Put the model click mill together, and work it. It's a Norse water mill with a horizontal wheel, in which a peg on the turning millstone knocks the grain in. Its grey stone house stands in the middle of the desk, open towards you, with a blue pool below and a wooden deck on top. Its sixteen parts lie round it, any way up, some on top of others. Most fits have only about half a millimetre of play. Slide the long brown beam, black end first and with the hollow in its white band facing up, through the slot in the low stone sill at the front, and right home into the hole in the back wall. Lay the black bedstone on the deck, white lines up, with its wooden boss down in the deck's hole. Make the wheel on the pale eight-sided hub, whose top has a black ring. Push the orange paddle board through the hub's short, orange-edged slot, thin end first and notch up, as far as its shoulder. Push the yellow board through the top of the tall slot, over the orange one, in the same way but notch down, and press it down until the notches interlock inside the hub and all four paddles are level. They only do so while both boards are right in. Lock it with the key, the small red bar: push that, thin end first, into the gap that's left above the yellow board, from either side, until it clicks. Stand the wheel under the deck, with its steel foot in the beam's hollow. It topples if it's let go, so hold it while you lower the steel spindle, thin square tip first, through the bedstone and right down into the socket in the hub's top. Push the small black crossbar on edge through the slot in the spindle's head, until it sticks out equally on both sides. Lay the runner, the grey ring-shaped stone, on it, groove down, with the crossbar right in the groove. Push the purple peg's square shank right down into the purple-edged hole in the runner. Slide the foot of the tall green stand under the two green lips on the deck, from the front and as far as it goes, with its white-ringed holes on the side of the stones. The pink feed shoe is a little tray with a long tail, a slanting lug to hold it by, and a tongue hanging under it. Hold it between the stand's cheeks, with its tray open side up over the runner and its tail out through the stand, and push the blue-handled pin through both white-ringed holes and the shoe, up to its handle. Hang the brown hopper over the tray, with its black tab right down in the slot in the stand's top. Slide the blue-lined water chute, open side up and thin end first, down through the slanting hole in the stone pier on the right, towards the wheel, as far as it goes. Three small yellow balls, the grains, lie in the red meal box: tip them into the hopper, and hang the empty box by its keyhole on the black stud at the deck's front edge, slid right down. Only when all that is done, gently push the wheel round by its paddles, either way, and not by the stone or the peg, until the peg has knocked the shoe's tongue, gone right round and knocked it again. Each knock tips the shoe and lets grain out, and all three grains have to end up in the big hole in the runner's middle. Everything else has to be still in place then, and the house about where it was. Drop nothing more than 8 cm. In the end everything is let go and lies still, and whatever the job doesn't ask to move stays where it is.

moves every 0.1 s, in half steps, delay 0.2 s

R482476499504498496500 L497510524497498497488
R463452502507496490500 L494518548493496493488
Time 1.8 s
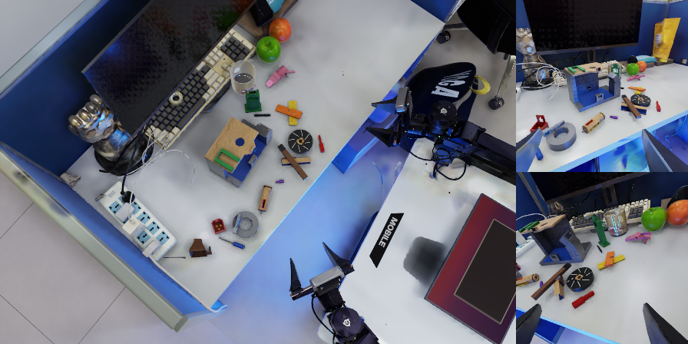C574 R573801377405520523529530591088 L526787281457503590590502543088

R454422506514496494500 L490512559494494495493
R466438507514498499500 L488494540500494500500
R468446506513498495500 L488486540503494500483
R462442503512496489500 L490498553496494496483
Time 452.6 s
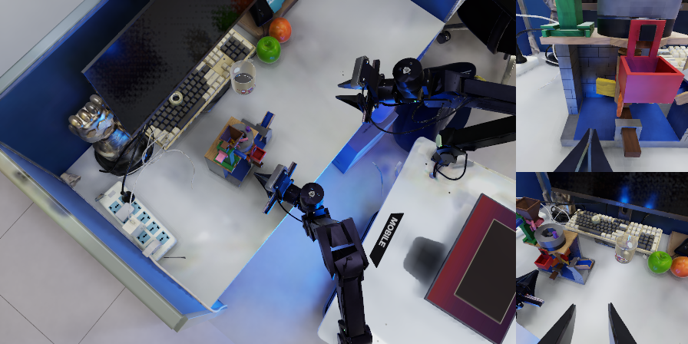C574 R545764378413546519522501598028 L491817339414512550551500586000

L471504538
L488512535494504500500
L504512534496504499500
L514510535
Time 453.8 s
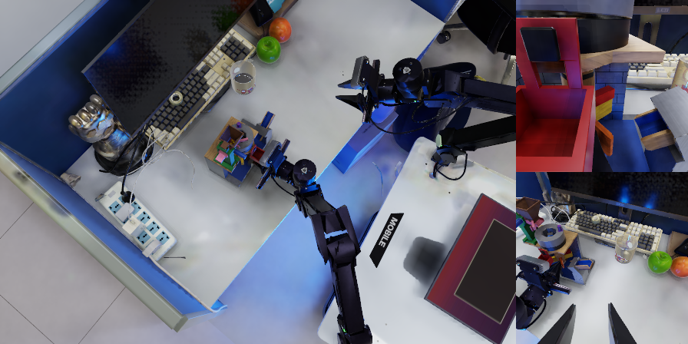C574 R545764378413546519522501598028 L488817358415508551552500586000

L533508500
L533508487
L515504457
L494492438
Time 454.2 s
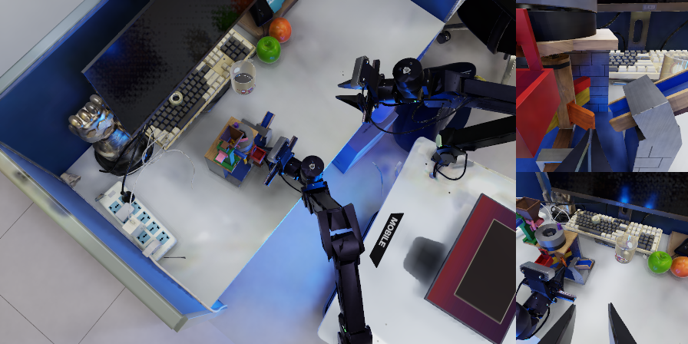C574 R545764378413546519522501598028 L494819359415510552552501585000

L488490454
L475492459
L469496453
L473496465
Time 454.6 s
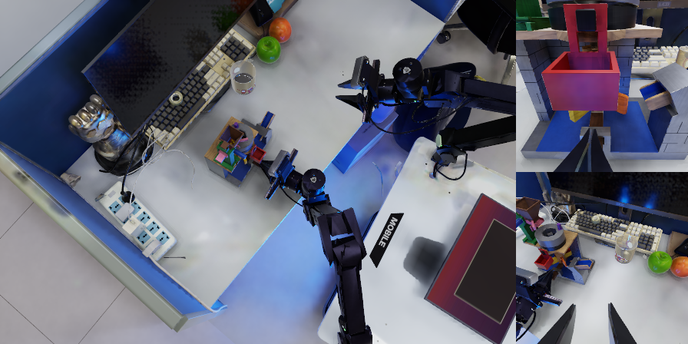C574 R545764378413546519522501598028 L494819349414510550551501586000

L461494483
L455496499
L462498515
L477504525
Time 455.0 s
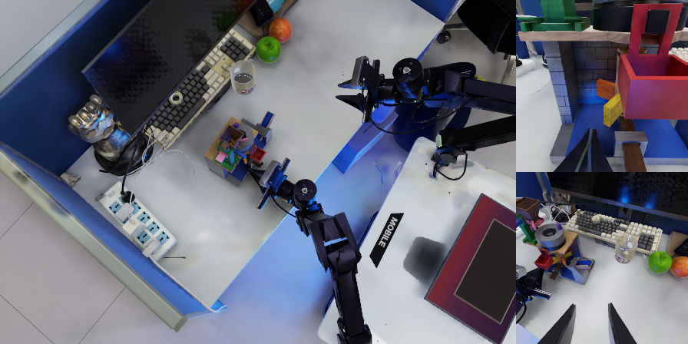C574 R545764378413546519522501598028 L487818343414509551551500586000

L503510535494504500500
L513512536494504500500
L517512535
L516512530499502499500
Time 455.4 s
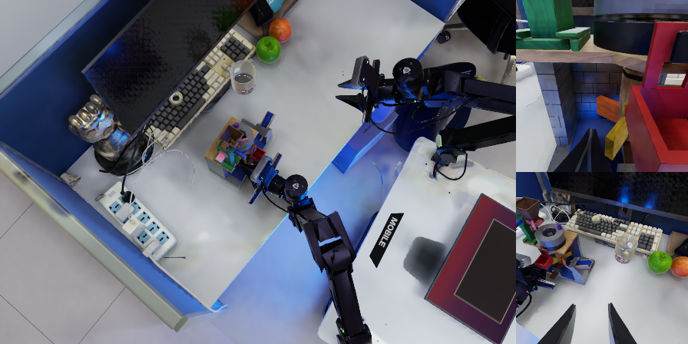C574 R545764378413546519522501598028 L482817347414508551551499586000

L518510530
L517510529
L518510527
L518510527
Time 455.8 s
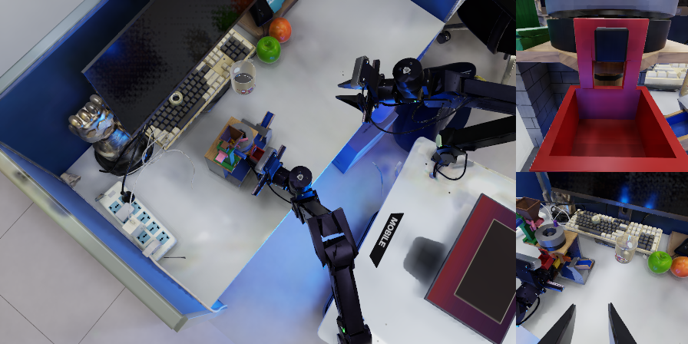C574 R545764378413546519522501598028 L485817353414508551551499586000

L520510529
L523510529
L526510519
L530510511
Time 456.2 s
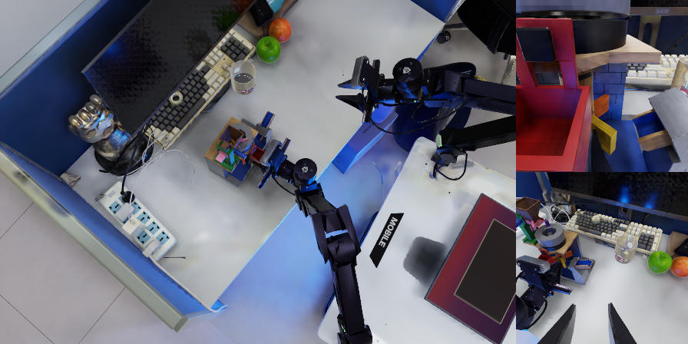C574 R545764378413546519522501598028 L489817358414508551551499586000

L532510491
L533508476
L509502451
L487490440
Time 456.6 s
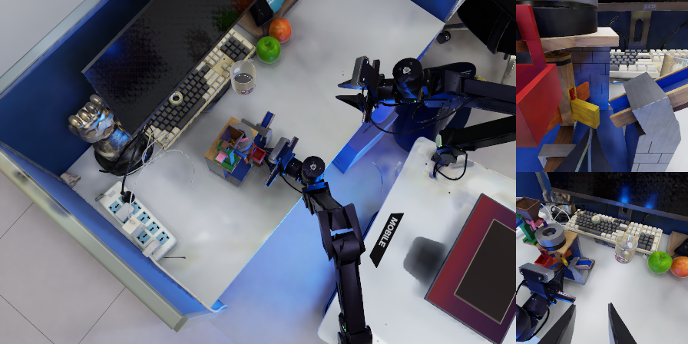C574 R545764378413546519522501598028 L495819358415510552552501585000

L482492454503502503500
L470492459
L464494456
L470494467
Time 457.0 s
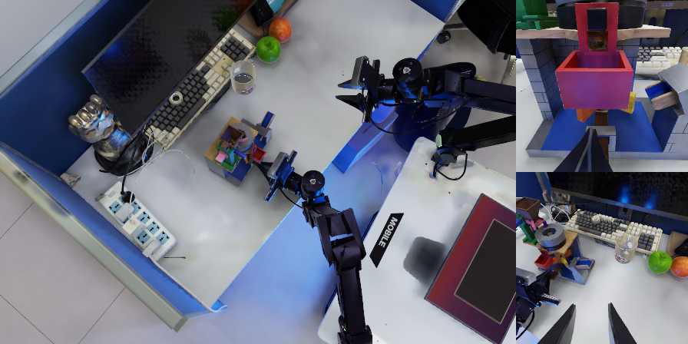C574 R545764378413546519522501598028 L493819348414510550550501586000

L466496490
L462498509
L469500523
L483510528
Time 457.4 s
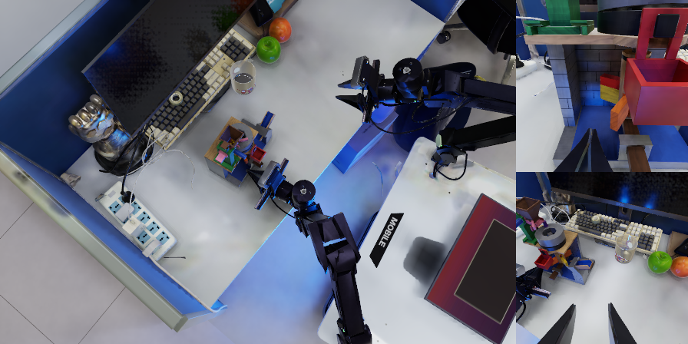C574 R545764378413546519522501598028 L486818342414508550551500586000

L506512535496504499500
L515512538496504499500
L517512532
L517512529
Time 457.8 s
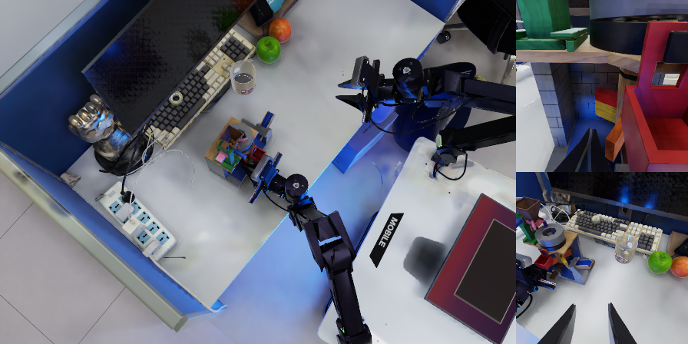C574 R545764378413546519522501598028 L483817347414508551551499586000

L518510530
L518510530
L518510530
L517510529
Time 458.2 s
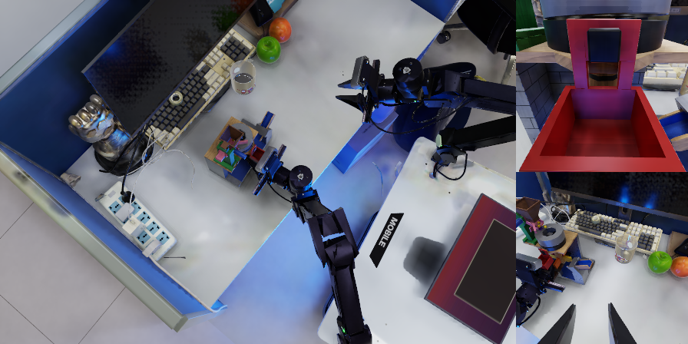C574 R545764378413546519522501598028 L486817353414508551551500586000

L521510527499502499500
L524512524
L528510514
L530508506
